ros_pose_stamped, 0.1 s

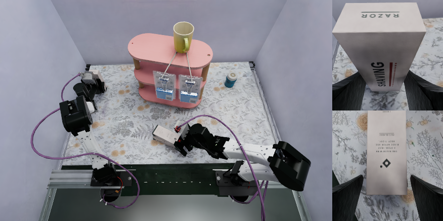R 169 -31 61, 39 72 -58, 88 -48 0, 76. L 549 452 76, 99 -7 -12, -7 -100 1, 55. Camera -172 16 949, 51 2 -86, 0 -100 -2
right_pose: {position: {x: 0.1686, y: -0.0311, z: 0.0614}, orientation: {x: -0.764, y: -0.453, z: -0.393, w: 0.236}}
right_gripper: {position: 0.0765}
left_pose: {position: {x: 0.5490, y: 0.4520, z: 0.0756}, orientation: {x: 0.748, y: -0.024, z: 0.662, w: 0.025}}
left_gripper: {position: 0.0553}

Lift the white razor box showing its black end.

right_pose: {position: {x: 0.1716, y: -0.0292, z: 0.0614}, orientation: {x: -0.765, y: -0.448, z: -0.396, w: 0.237}}
right_gripper: {position: 0.0760}
left_pose: {position: {x: 0.5482, y: 0.4514, z: 0.0728}, orientation: {x: 0.749, y: -0.027, z: 0.662, w: 0.022}}
left_gripper: {position: 0.0453}
